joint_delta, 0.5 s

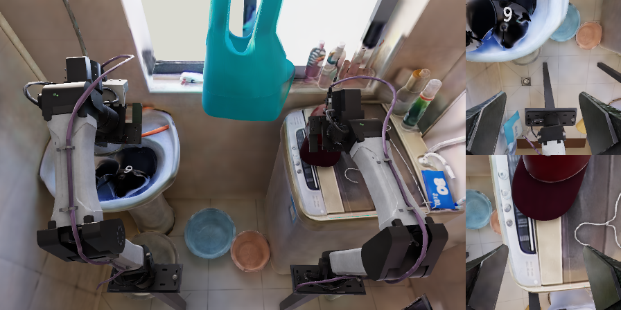R joints 5 78 78 -51 11 0, 335 -277 1011, 63 -15 -76, -4 -99 16, 87. L joints 10 85 109 -87 5 9, 273 309 1093, 48 0 -88, -1 -100 0, 87. Camera -160 24 1664, 57 -1 -82, 1 -100 1

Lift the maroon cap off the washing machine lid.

R558515373792649524500
